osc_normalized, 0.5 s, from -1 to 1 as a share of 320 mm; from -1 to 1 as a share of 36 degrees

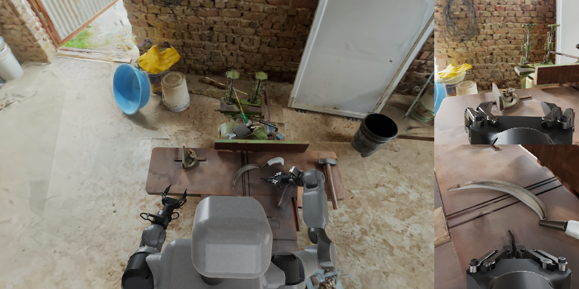R 538 -304 19, 30 61 -74, 90 -44 0, 7. L 423 189 152, 94 -23 -26, -23 -97 0, 86. Camera -89 -3 1350, 55 0 -84, 2 -100 1

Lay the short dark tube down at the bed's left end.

[-0.087, 0.136, 0.192, -0.171, -0.230, 0.147, 1.00, 0.070, -0.414, -0.015, 0.174, -0.002, -0.704, -0.10]
